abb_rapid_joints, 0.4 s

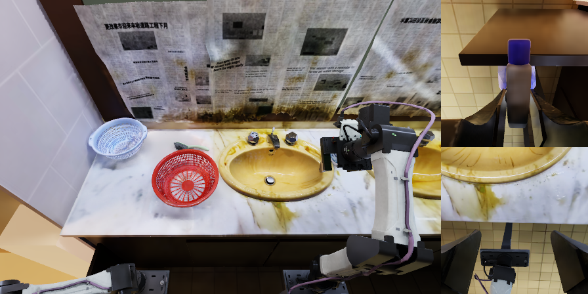R joints -11 85 110 -87 -6 -10, 276 -352 306, 48 2 -88, 2 -100 -1, 87. L joints 112 142 51 15 6 20, -113 600 -209, 1 27 -96, 100 2 1, 28. Camera -129 30 888, 65 -1 -76, -1 -100 1
T_ROB_R: MoveAbsJ [-11.0,85.0,109.6,-86.5,-6.2,-10.4], vmax, fine, tool0;
T_ROB_R: g_MoveTo 87.0;
T_ROB_L: MoveAbsJ [112.2,141.7,50.5,15.5,6.3,20.3], vmax, fine, tool0;
T_ROB_L: g_MoveTo 27.5;

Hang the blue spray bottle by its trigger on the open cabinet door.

T_ROB_L: MoveAbsJ [111.2,144.6,52.3,15.8,4.5,19.4], vmax, fine, tool0;
T_ROB_L: g_MoveTo 0.0;
